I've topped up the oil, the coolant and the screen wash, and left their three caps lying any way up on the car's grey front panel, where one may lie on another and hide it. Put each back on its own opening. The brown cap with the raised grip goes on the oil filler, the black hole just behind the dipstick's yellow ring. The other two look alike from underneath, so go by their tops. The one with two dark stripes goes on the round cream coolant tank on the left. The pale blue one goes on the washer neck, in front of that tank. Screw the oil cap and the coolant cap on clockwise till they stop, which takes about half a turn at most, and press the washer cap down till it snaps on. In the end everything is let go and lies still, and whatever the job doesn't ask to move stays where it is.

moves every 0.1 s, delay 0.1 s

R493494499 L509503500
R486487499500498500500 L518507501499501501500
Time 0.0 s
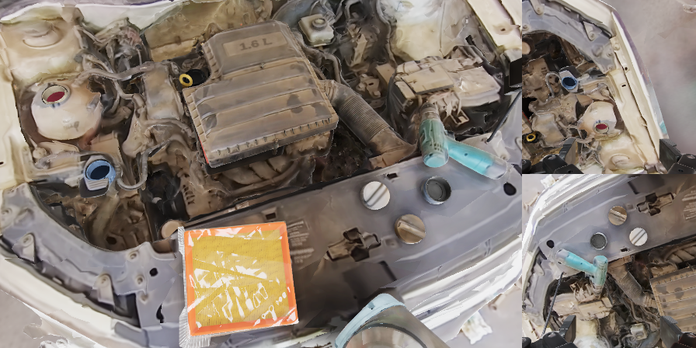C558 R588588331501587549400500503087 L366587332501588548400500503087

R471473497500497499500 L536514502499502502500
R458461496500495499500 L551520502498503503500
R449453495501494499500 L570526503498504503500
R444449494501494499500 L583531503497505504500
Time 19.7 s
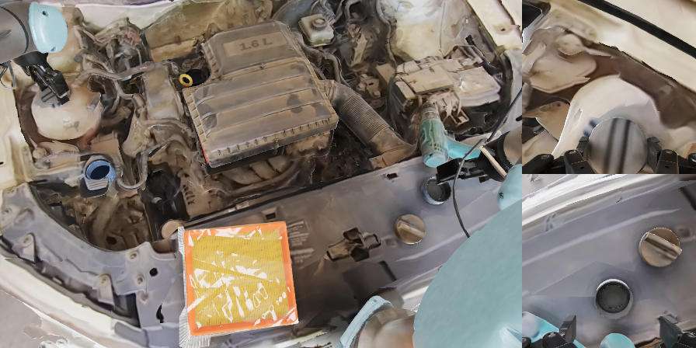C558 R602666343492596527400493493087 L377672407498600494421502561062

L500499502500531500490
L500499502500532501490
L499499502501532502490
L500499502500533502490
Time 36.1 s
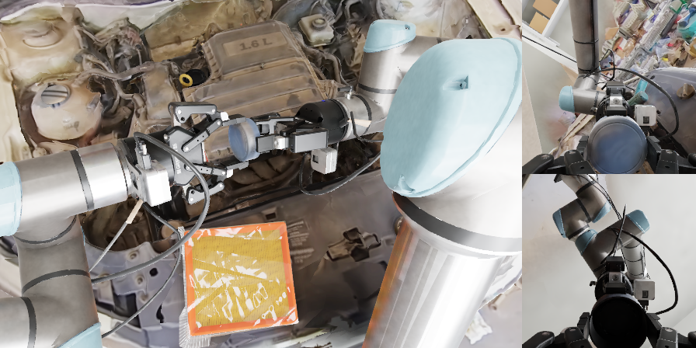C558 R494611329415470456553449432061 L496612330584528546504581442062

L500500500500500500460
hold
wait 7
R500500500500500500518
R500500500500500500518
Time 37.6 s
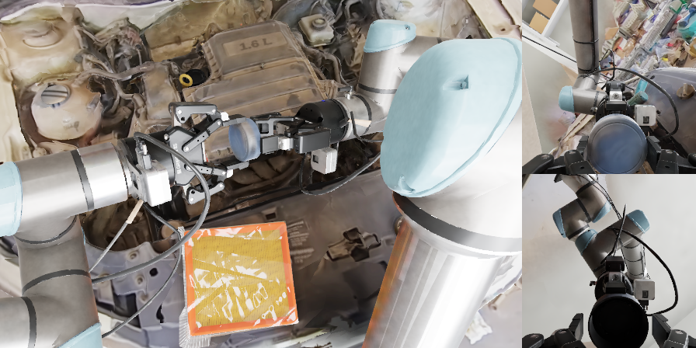C558 R494611329415470456553449432077 L496613330584528546504581442062

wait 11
R508503504 L492498495
R517506509 L484495491
R532513514499500499507 L466497489501499504490
R546519519498499497507 L451500489501499508490
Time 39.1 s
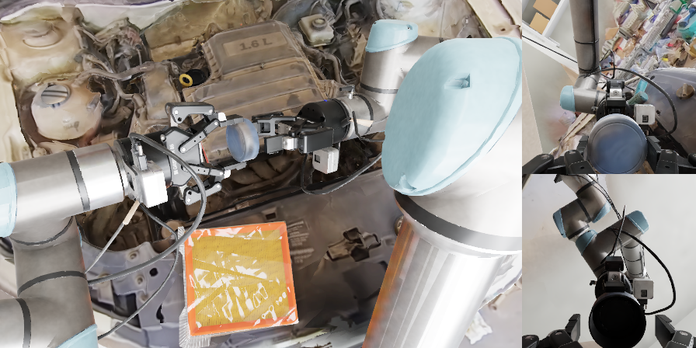C558 R495611329415470456553449432079 L494612330584528546504581442062

R552525516488499482500 L436515502503499520490
R555529510478498468500 L425530515504499530490
R556534503468500455496 L418543527504500539490
R556536496461502446492 L413552534504501544490
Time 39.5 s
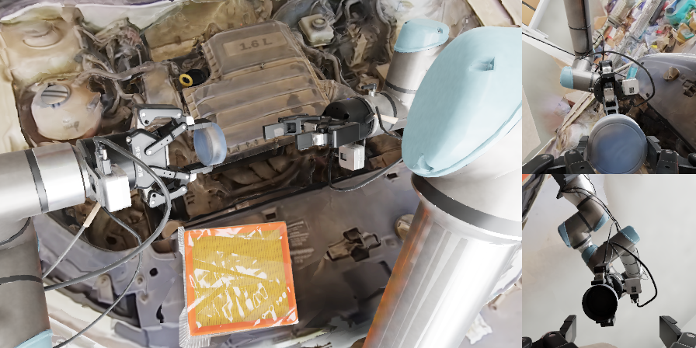C558 R507617333413476457547438438087 L481614330579538548493583444062

R557538493455508441488 L410556538503503547490
R560540491451512438488 L409557540502505549490
R563543490447519436487 L408557541500507549490
R567545489444526433492 L408557541498508549490
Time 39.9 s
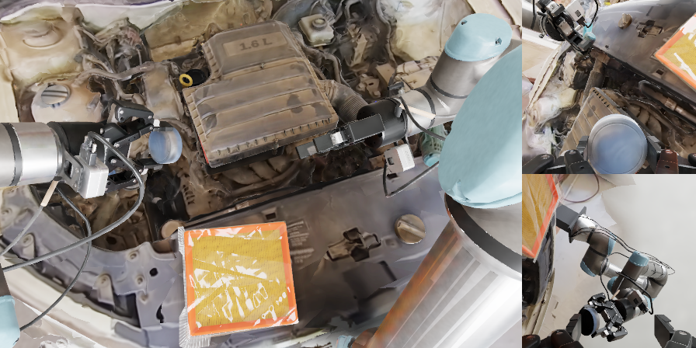C558 R518624332408500462517410460077 L460628339560564549461576448062

R570547489442533432489 L408557541495510549490
R573549488440540431491 L407557542494511549490
R577551488440549432489 L407557542491512548490
R580552488440556432491 L408556542489513547490
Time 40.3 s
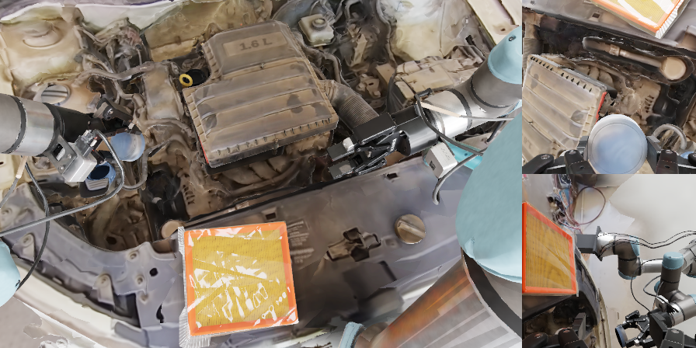C558 R529632329408526470475404492069 L438642350532584544431552451062

R582553488441565434489 L414552538488513543490
R585554488443572436491 L421548535488512539490
R587555488446580439489 L436538528489510531490
R588555487450586442492 L450530522491508524490
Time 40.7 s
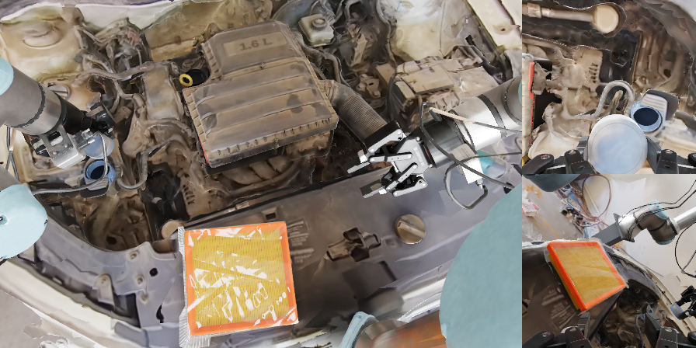C558 R542641327418554482444426536060 L417654360503594534412519456062

R590554487455593446489 L467520515493505516490
R590554487460598450491 L480512509496503510490
R591553487467602454489 L489507505498502505490
R591552486473605458491 L495504502
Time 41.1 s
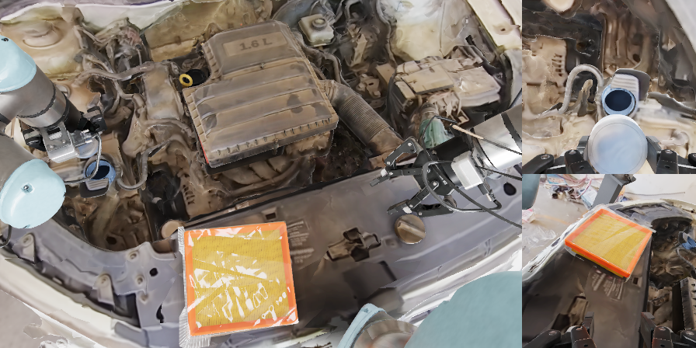C558 R556650324437578498452463580052 L408660364489595529408502460062

R586548487481602464490 L497502501
R581544487488598468493 L499501501
R569536489494584475493
R556529490499570480500
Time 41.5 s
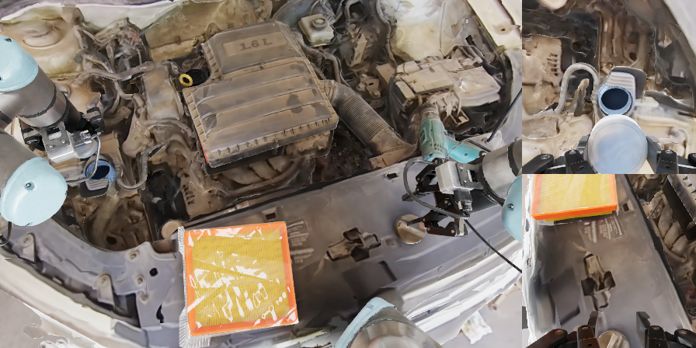C558 R572661321467593515506486599043 L407660364488595529408500461062

R540519493501549487500
R524511495502530492500
R513506498501516496500
R506503499501508498500
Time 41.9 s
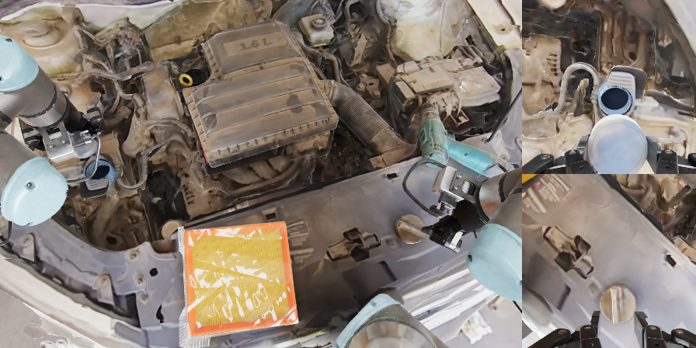C558 R583666319489596525548483586039 L407661364488595529408500461062

R503501500500504499500
hold
hold
hold
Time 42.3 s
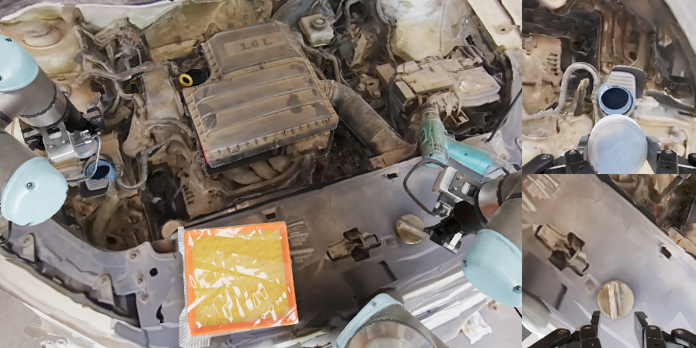C558 R584666319492596526552482583039 L407660364488595529408500461062

hold
hold
L500508499495500498490
L500516498491500496490
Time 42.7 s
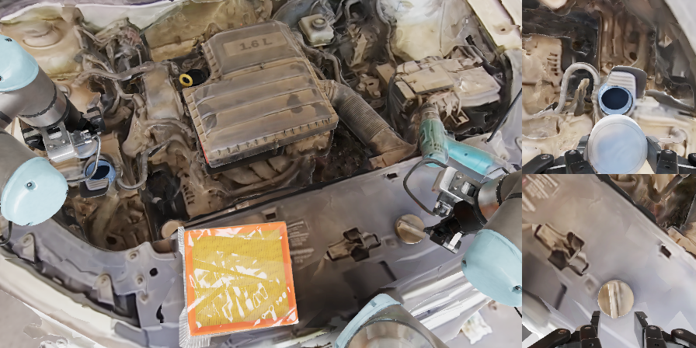C558 R584667319492596526553482583039 L407660364488595529408500461062

L499532497483500492490
L499545496477500489490
L499550496477500489490
L499552497478500490490
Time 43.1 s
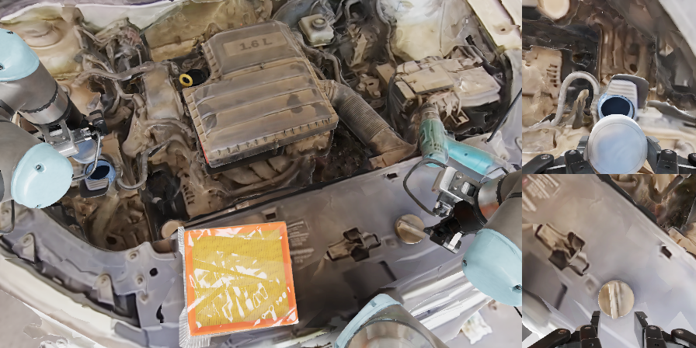C558 R584667319492596526552482583039 L407667364493598517408501461062

L499547498484500494490
L499542498488500496490
L499531499493500498490
L499520499496500499490
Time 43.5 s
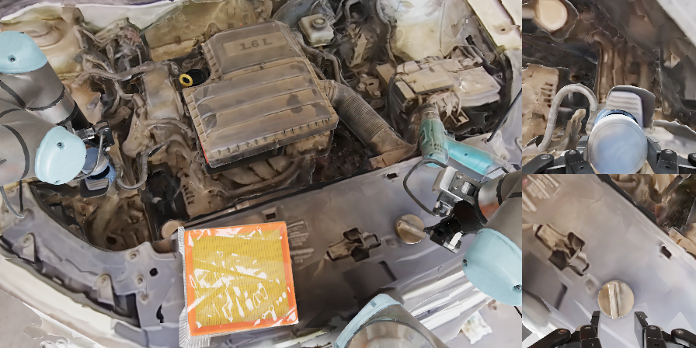C558 R584666319492596526552482583039 L407678363500600502408500460062

L499512500
L499506500
L499503500
hold
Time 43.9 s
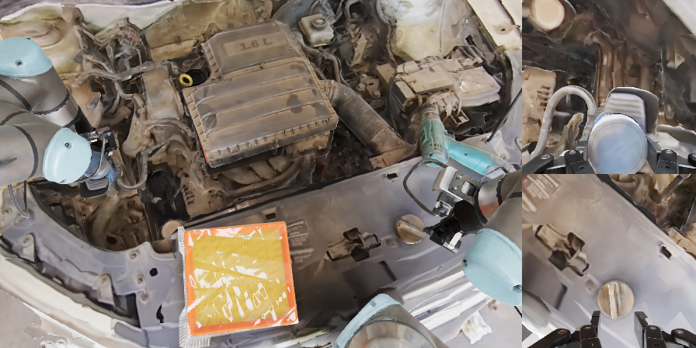C558 R584666319492596526552482583039 L407682363500600500408500460062

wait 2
L500503500
L500505501
L500508501
L500509500
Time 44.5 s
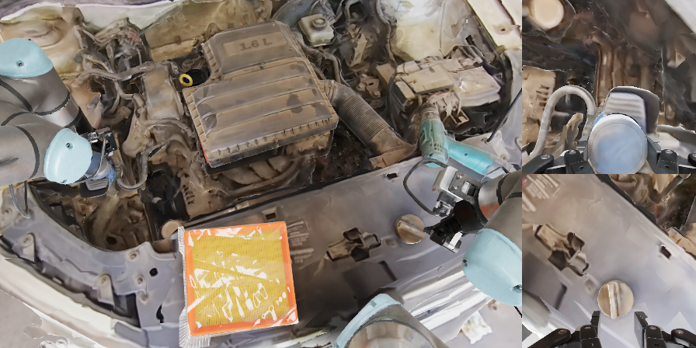C558 R584666319492596526552482583039 L407682363500600500408500460062

L500508500
L500508499499500501490
L500507499
L500506499498500501490
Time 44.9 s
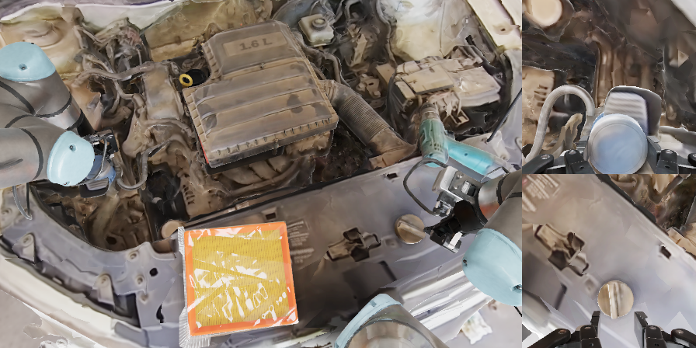C558 R584666319492596526552482583039 L407685363500600499408500460062

L500506499
L500506499
L500506499
L500506499501500501490
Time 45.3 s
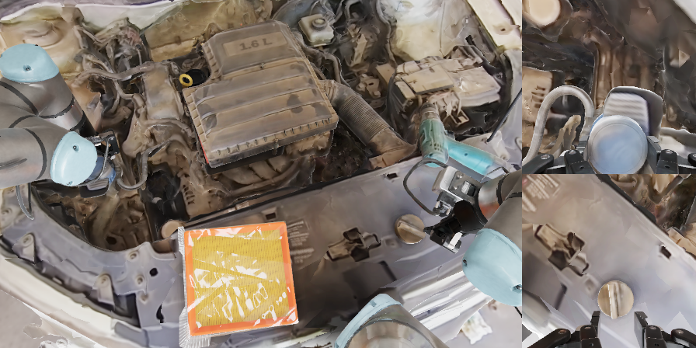C558 R584666319492596526552482583039 L407686363499600498408499460062

L500505499
L500505499503500500490
L500504498504500498490
L500500500500500500490
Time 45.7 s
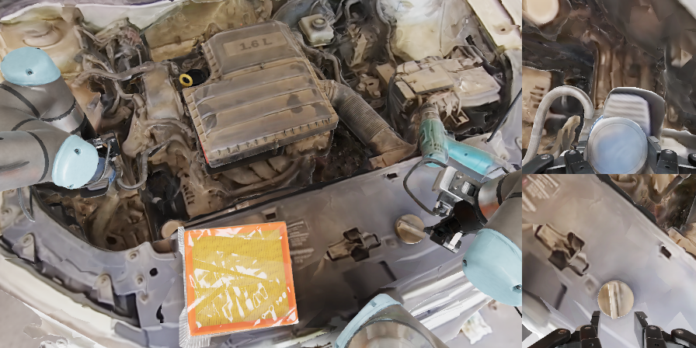C558 R584666319492596526552482583039 L407687363499600499408499460062

L500500500
hold
hold
hold
